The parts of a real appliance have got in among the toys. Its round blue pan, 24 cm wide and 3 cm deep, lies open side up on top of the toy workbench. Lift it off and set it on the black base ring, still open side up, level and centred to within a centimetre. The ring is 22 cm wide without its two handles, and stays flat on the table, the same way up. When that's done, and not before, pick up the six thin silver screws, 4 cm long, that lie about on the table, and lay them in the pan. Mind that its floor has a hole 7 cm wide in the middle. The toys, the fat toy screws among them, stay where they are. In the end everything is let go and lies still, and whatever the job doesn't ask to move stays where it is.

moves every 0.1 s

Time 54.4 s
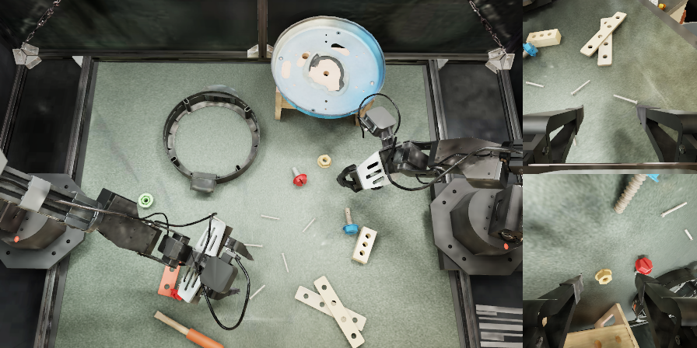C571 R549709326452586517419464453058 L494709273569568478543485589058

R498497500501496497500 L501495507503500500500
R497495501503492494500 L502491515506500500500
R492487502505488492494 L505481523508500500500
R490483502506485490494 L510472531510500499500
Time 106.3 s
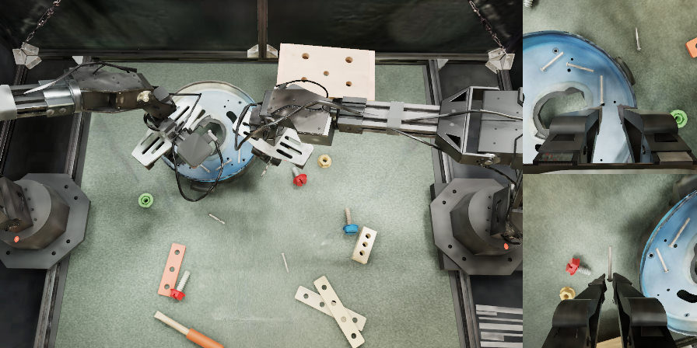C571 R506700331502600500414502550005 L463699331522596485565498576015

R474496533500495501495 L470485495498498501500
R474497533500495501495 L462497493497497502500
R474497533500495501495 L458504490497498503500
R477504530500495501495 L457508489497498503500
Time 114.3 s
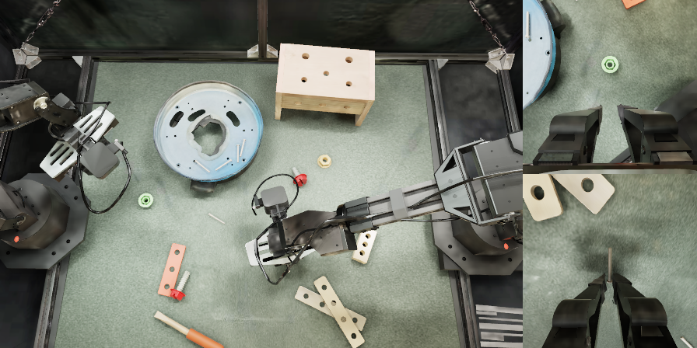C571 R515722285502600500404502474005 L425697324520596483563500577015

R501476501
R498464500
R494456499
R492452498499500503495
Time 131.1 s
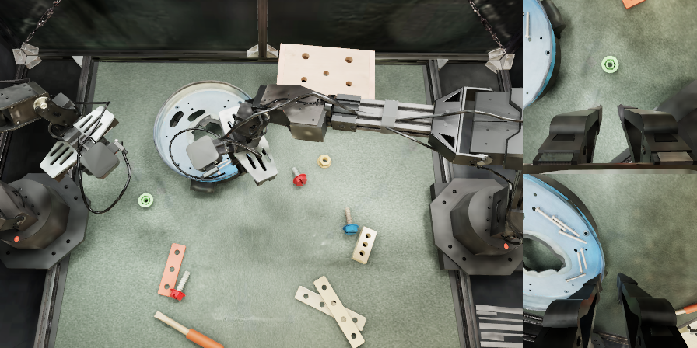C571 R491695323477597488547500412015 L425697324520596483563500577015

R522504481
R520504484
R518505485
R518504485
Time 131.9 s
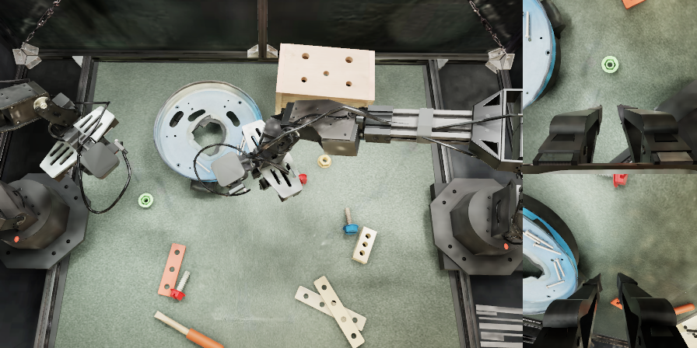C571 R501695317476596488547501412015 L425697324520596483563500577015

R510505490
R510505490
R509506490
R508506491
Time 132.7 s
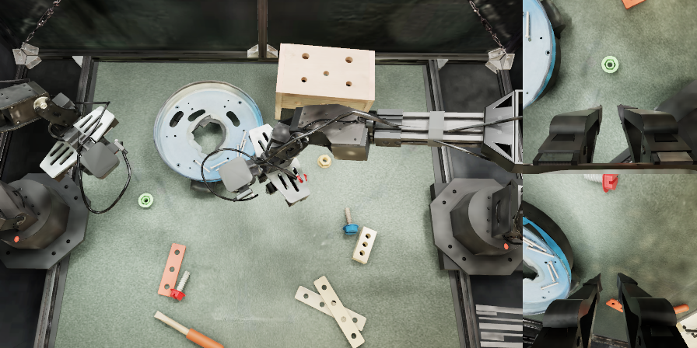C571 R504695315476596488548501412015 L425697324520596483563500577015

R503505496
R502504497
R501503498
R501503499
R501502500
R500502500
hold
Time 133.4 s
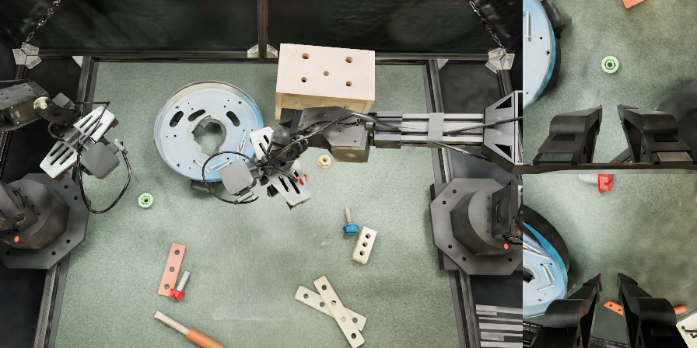C571 R504695314478597487548500412015 L425697324520596483563500577015

hold
hold
hold
hold
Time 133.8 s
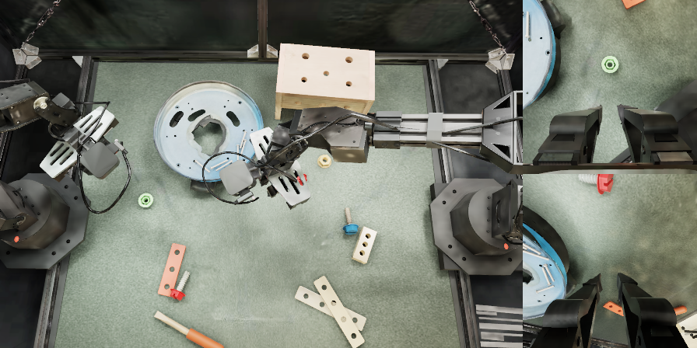C571 R504696314478597487548499412015 L425697324520596483563500577015

hold
hold
hold
hold
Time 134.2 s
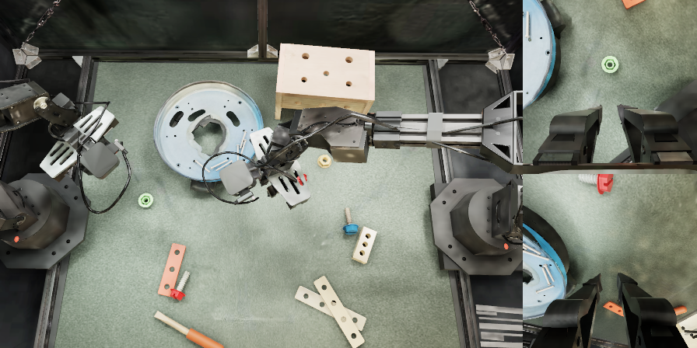C571 R504696314478597487548499412015 L425697324520596483563500577015

hold
hold
hold
hold
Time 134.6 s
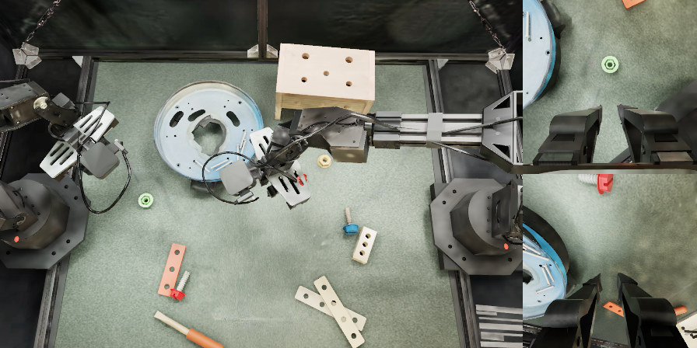C571 R504696314478597487548499412015 L425697324520596483563500577015

done
